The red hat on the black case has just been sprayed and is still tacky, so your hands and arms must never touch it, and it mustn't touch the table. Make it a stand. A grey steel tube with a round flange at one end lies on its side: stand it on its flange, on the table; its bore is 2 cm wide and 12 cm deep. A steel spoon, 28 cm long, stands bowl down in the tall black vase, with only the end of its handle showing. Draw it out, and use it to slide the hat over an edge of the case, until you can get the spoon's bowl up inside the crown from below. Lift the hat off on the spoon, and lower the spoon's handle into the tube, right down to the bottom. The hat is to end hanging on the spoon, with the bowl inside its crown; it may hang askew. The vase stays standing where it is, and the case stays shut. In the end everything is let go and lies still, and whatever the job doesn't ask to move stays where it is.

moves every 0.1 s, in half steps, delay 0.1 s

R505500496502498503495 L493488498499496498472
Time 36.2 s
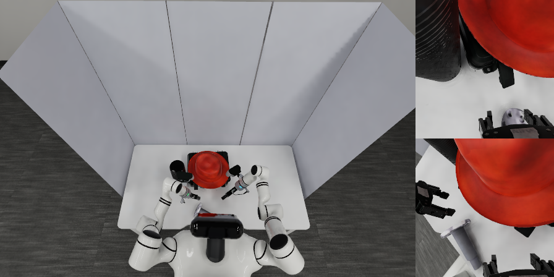C557 R527833359455589490568541561062e567757312 L476833357523596513595481476061e433766301

R508500494508494507495 L486474495499490498472
R494504475515488514500 L473458497495466489483
R477508458523484521500 L466448500489446478500e461496487
R458512442524486522500e512558405 L458448503486438473500e453492487
R449512441525488521500e507550398 L456448507484438472500
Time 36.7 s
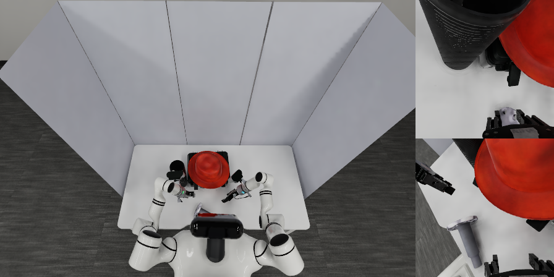C557 R523834352446584499555536575058e568764300 L470822357531594516593467513034e429766299

R445510446530488520500 L458450511483438470500
R444512447531490515500 L461450511482438469500
R438510449532492514500 L461452514478438467500
R444510454532494514500 L460452517477440465500e471488501
R450514462533496511500 L461452518476444463500e468484504
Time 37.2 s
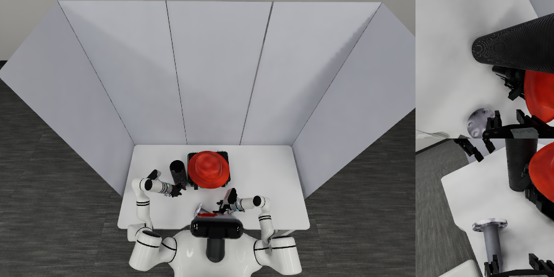C557 R508836339434574515540517590058e569772276 L460809360548585522556451567034e423765297

R453516470535498507500 L458452521474444462500
R471512484524500505500 L458452523471446460500
R486510495514502502500e518496477 L460450527469450458500
R493506500506502501500e529496496 L461448531470452455500
R507506500 L460446534471454454500
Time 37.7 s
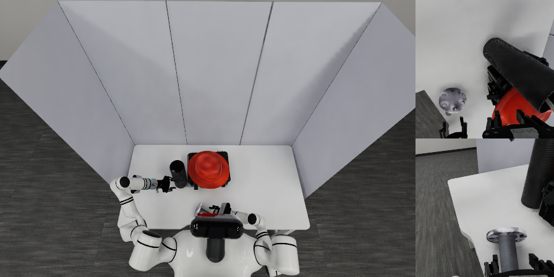C557 R499839335431567527537501593058e571772262 L449797367565570529496465594034e416759301

R507502502 L458444548485468452500
Re530496510 L458442561498482450500e449444532
Re539494513 L474462556504490462500e462450530
R507502502 L491484546511494477500
L505496524506498488500
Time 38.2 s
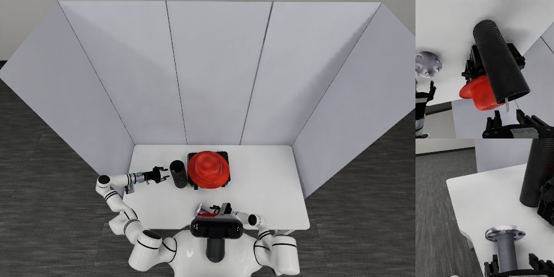C557 R500839335431567528537500593058e576771264 L442787380581544538470475592034e408750307

Re518496507 L501496509
Re519496506 L498496504
L500498503
hold
hold
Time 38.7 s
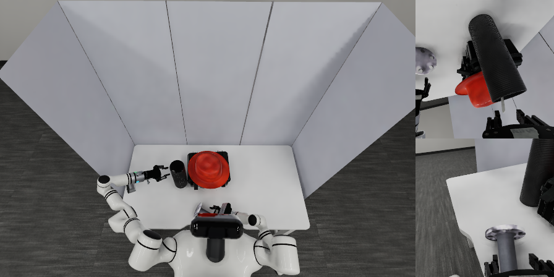C557 R500839335431567528538500593058e578771264 L442787380582543538470475592034e408749308

hold
hold
hold
hold
R491508504 L510506503
R480518507 L520514507
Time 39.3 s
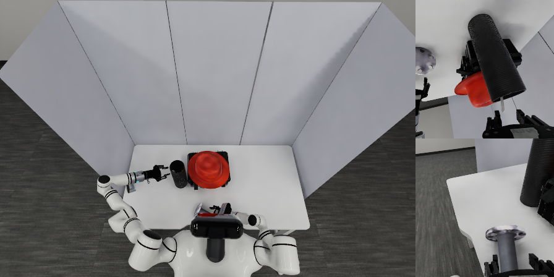C557 R500840335431567528538500593058e577771266 L443787381582542539470474592034e409749308

R464528512501502502500 L531522512498500501500
R453536514e491504539 L539524516
R452536515e496502552 L531518512498500501466
R467536522 L519512506498500501466
R473524514 L507508502500500500479
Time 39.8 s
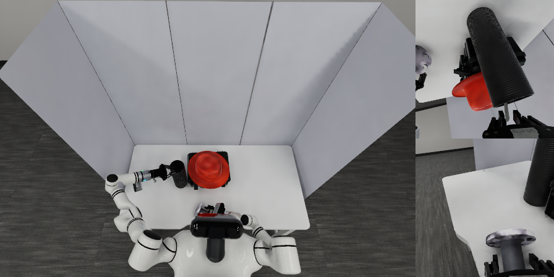C557 R491849339432567529539500592058e575772273 L450791384581543539469475592003e413752309

R475510506 L503504500
R488504504500500500460e509496523 L499504498
R494502502500500500460e513496518 L499504498
R505502504502500499460 L499504498
R505502504502500499460 L499504498
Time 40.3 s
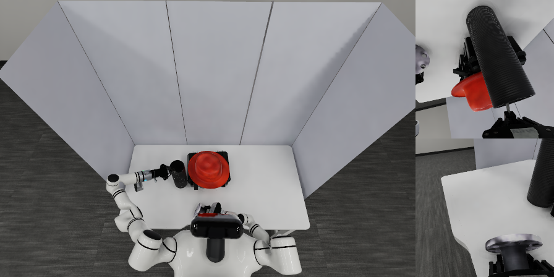C557 R487850339431567528538501592043e574771278 L450791384582542539469475592003e413752309

R505502504502500499460
R504502502502500499460
R504502502
R504502502
hold
hold
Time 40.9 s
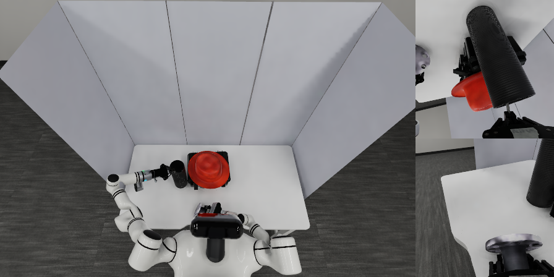C557 R488850339431567529538500592043e574771277 L450791384582542539469475592003e413752309

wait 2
R503492500 L497492500
R504482499 L496480498
R525472507501508502490 L497436500
R539462516504516505490e546490481 L498396501
R553464525505520506490e552488479 L500374503507502500498
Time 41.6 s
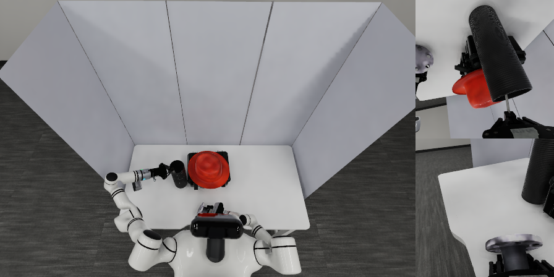C557 R494848340434567533544500590043e578771274 L449781384581544539468477592003e412750310

R562470527507518502490 L504372502506502501498
R563474528500526507490 L504368502506504501498
R558474525498530511490 L503368500506504498498
R559476526487544522490e524488468 L503368500506504498498
R559476526475554530490e516490468 L504368499506504501498
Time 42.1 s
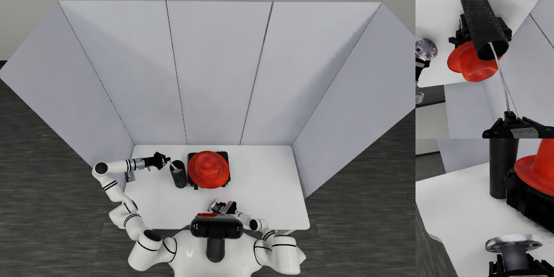C557 R513844346441565547566507575043e586768265 L449751384581544539468477592003e408740315

R557478528472556536490 L504368499506502501498e470426520
R553480525469558540490 L506370498504502499498e468420514
R547482523467558544490 L524402527503496500498
R544482523469558545490 L546430553501490502498
R534482520470556547490 L565468576498486501498
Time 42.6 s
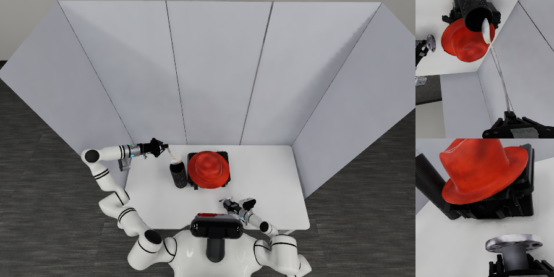C557 R531843352448563558585548523043e587767258 L452726390578546542464478591002e407725322

R534486520470554547490 L573492593497482500498
R533486521469554550490 L578512599493482500498
R533486521471554548490 L574516602494482502498
R530486520472552550490e503498498 L575518596496482501498
R530486520473552552490e508498501 L579520591496482501498
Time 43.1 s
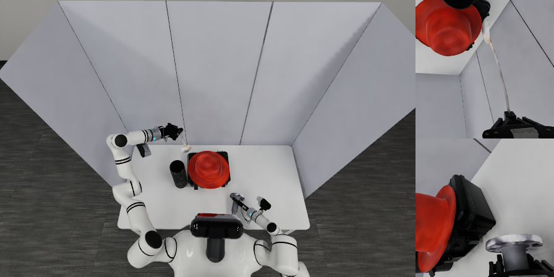C557 R544842355455561565554577466043e584767254 L469731417568551553447483583002e420722332

R537486523475552550490 L585524576494484499498
R538486524476552552490 L590522563496486498498
R530488520476550555490 L596528546497488500498
R524488520476550555490 L600528536497488500498
R524488522478548555490 L602528527497490500498
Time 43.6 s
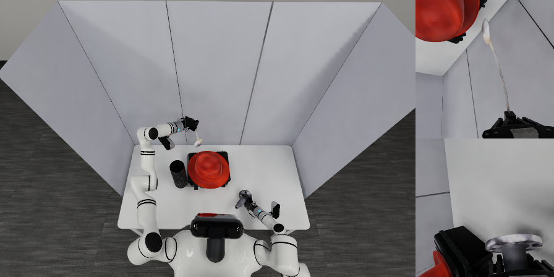C557 R557843358462560570491574433043e585766254 L490740433558555561435486574002e436721337

R525488524480548554490 L597528524497492500498
R522490523480550557490e513498511 L572518514
R519488523480546557490e514498512 L550506508499498498498
R529490523480548557490 L525496504
R527492523484548556490 L516490498
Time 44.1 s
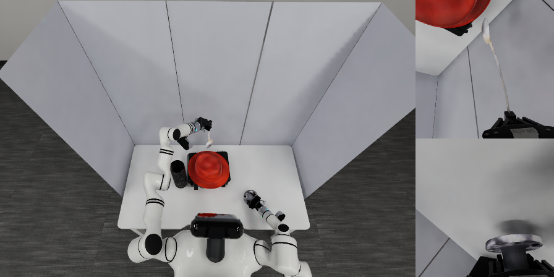C557 R568844362468558575430539440043e587766256 L504746437554557562431487571002e447720338

R514496519485544558490 L509490499
R507496520487544557490e502502513 L509490499
R499496518492530540490 L509490499
R500496517498518524490 L508490497
R496492515502510513490 L506492498
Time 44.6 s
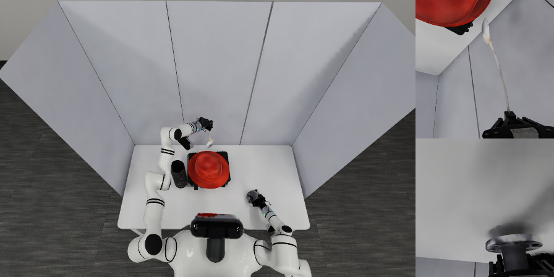C557 R575847363473556578406503466043e587767258 L504746437554556563431487571002e448720338

R479486513504502509490 L504496499
R477484512505498506490
R481484511504498505490
R482484513504500505490
R482484513504498505490
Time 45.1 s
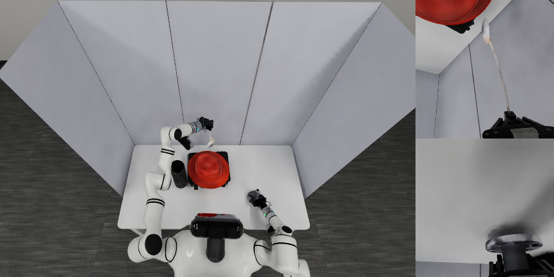C557 R573846364473555579406501467043e586767258 L505745437555556562431488571002e448719338

R489490508
R492494506
R497496502
hold
hold
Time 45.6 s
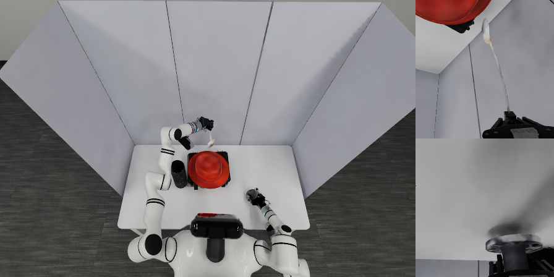C557 R572845365472554579406500466043e586767259 L505745437555556562431488571002e447720338

hold
hold
R502508499 L499512491
R502516499 L499522481
R498522501 L498544467500502500498
R490520503502500503490 L497552458
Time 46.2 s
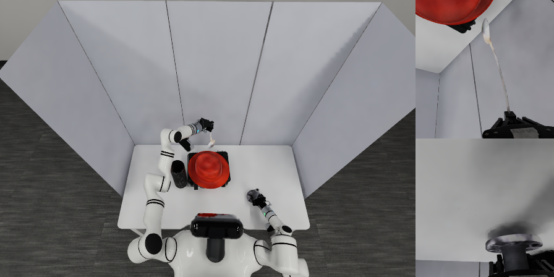C557 R574849365473554579406501466043e584768260 L505749433556554563431488572002e445727336

R490514503 L495546456
R488510501 L496530461
R490502503 L497514462
R494500502 L497510462
R496498501500500500515e510496500 L497508462
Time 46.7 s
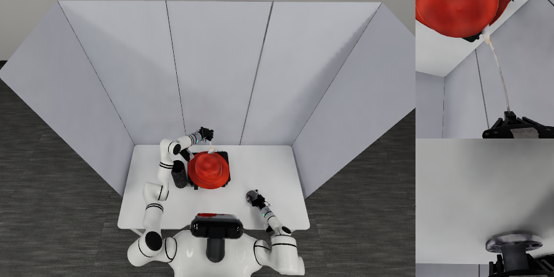C557 R573851365472554580406500467043e583769263 L505753424556554563431488572002e443738332

R496498501500500500515e512496499 L499508461
R503498500500500500513 L499508461
R507512492 L498508464
R506498481 L497508472
R511486467 L497508480
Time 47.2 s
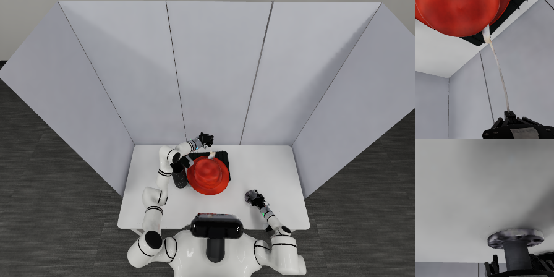C557 R572849365471553580406500466057e585767259 L505753415556554563432488572002e441743329

R517462445498502501500 L499496488507508510498
R515440432498502504500 L499484496517518520498
R490418435503498508500 L498472494529530533498
R463402443507494512500 L499470488539538543498
R439396453509490519500e519452434 L496478481547540545498
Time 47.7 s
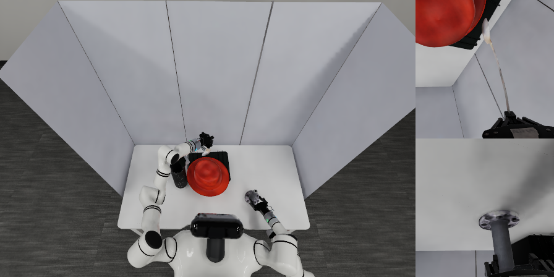C557 R568829352466548581407494464057e589760243 L505748412556554562454458578002e437742329

R434400457509488519500 L497488475551540542498
R426400463508488521478 L494502468551536539498
R420400465508486524478 L493504463553536535498
R418400469508484524487 L493512456553534535498
R416402473507484522500 L490514453556532536498
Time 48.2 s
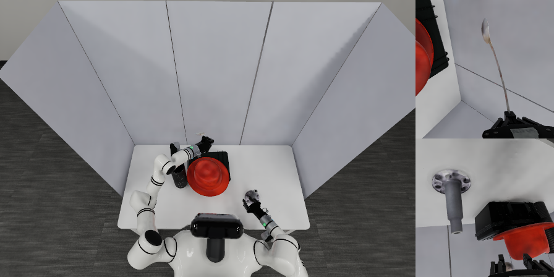C557 R549802344448532579415481452037e592751232 L505746403561543566505415552002e426747321

R412402475505484524500 L492520444560530535498
R413402479506484525500 L489522441559526534498e455554411
R412402485506484525500e512496506 L490530433559524534498
R409402490503482525500 L491530430561522532498
R411406500502482523500 L487538425562518531498
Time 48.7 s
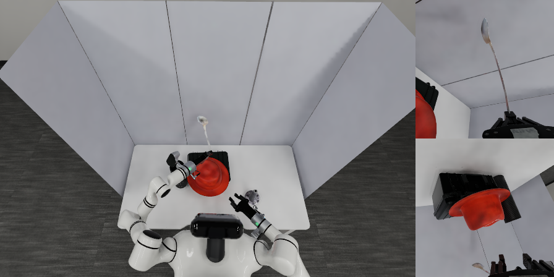C557 R526775340431514571429467438037e596749233 L504752387568526569543410491002e414757299

R416410507501482522500 L485538422565516532498
R438436510501490514500 L486546416565512532498
R459460512499496506500e531506549 L485548415565508532498
R480484507 L484560410565506532498
R492496499 L486566406568504532498
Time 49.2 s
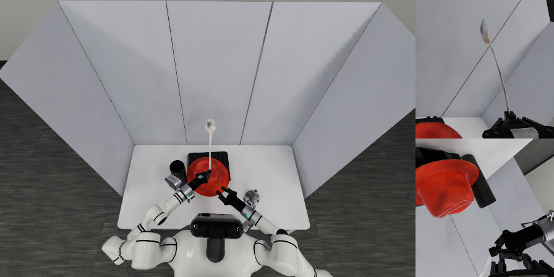C557 R512760344425506566438460433037e603751243 L501765363572501569563458435002e407759270

R496504495 L489578407567500530498
R496504495 L491582410566498526498
R498504497 L493592429556498519498
R498504497 L495596446545498511498
L500570470528498504498
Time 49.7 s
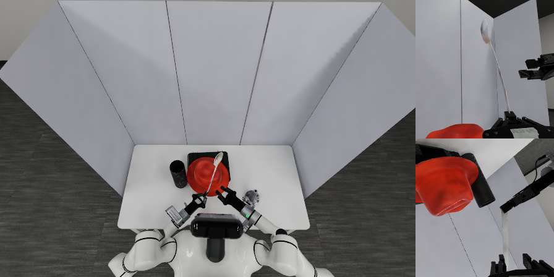C557 R512761343425506566438460433037e604751244 L497789345572481566569508428002e415763260

L506540488512500496498
L503514498505500496498
L504502499
L503496500e495500506
Le495500506
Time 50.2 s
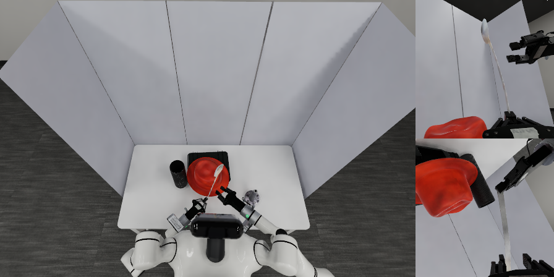C557 R512761343425506566438459433037e604751244 L498792344572478566569510428002e422768264

hold
L503502498
hold
hold
hold
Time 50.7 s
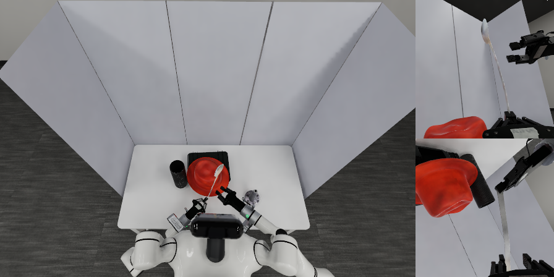C557 R512761343425506566438459433037e604751245 L498793344572478566569510428002e422768265

hold
R494500505
R488500511498500501500
R477502522498502501500
R468504531
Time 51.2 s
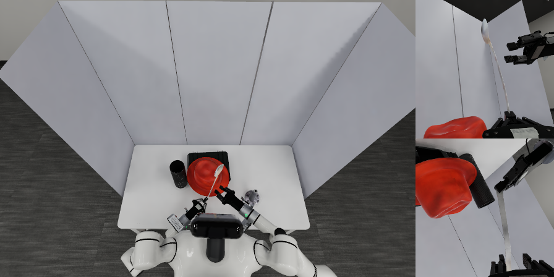C557 R509762345425507566438457434037e605751250 L498793344572478566569510428002e422768265

R468500531
R473498527
R481496519
R488498511
R495500504498500501463
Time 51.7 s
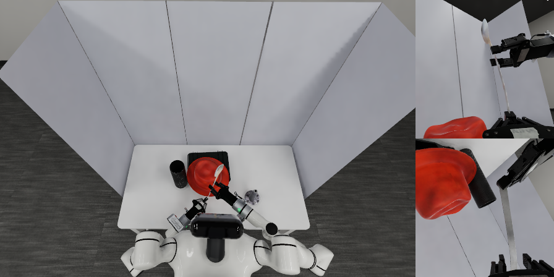C557 R503762351426507566437458434030e609753265 L498793344572478566569510428002e422768265

R498498501498500501463
R500496500500500500478
R499496498500500500489
R499498498501500502489
R499498498501500502489
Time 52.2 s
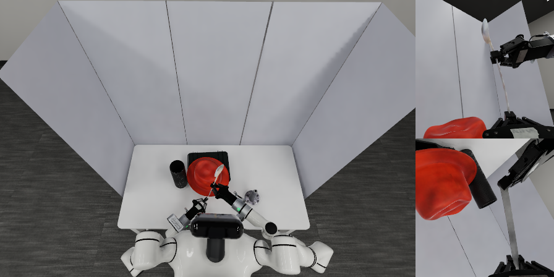C557 R503762351426507567437458434012e609753266 L498792344572477566569510428002e422768265

Re500500503
hold
R497496500
hold
hold
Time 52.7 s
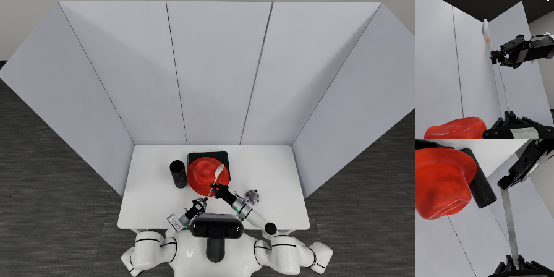C557 R503762351426507567437458435012e609753266 L498792344572477566569510428002e422768265

hold
hold
L502500499500502500528
L502500499500502500528
L499500498500500500521
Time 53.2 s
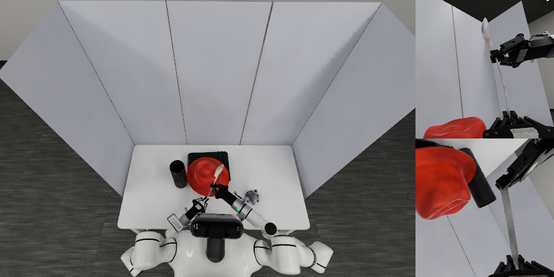C557 R503762351426506567438457434012e609753266 L498792344572477565568510428025e422768265

L497500500500500500505
hold
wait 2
L487502489
L475508479
R509512499499498496490 L457516465492502506500
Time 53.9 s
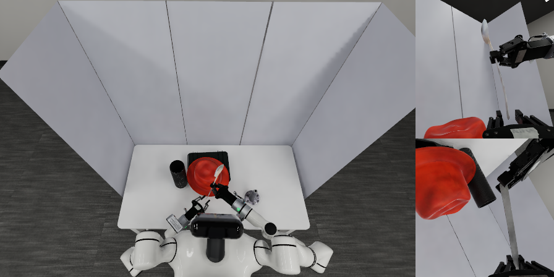C557 R503762351426506567437458434012e609753265 L496793342572477565568510428029e418765264

R516524498500498493490 L445520456485504511500
R536554498501496484490 L439526470477506519500
R549576496500494480490 L443528487469510525500
R562600494498494474490 L437528502467510529500
R569608492497492472490 L433532510468510531500
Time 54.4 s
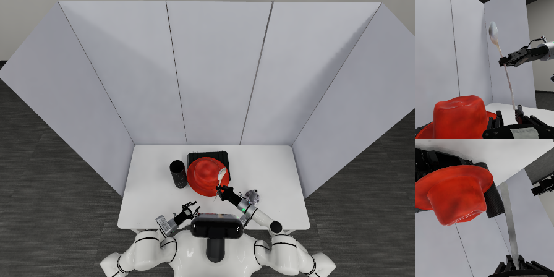C557 R514777351425518563435470430012e606754257 L481799336578505562562504421029e403753260

R575610495499492471490 L425534523472510530500
R575608495499492471490 L419534532476508528500
R569602492496494471490 L437526529484506519500
R566598492494494468490 L460516519494504512500
R561590485488494464490 L483508507
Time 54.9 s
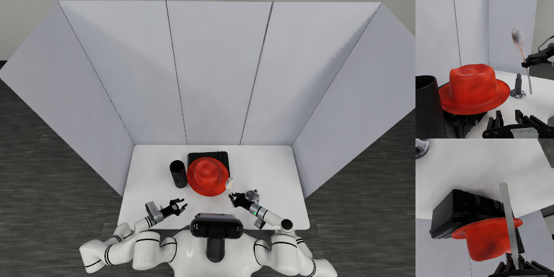C557 R534808349430544557433488427012e609750257 L464807342578531554557500418029e389738268

R556586479483496463490 L495500504
R544570475480496463490
R528534487488498474490
R522520493493494473490e509488523
R519524491490498480490e488518494
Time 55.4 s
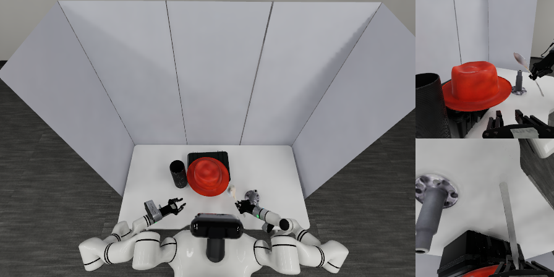C557 R542822343444568546431492428012e616744267 L464807343578532554557500418029e388737269

R514540475483498470490
R511552465470506465490
R494552462468508464490
R480544465468512466490
R461538467470516470490
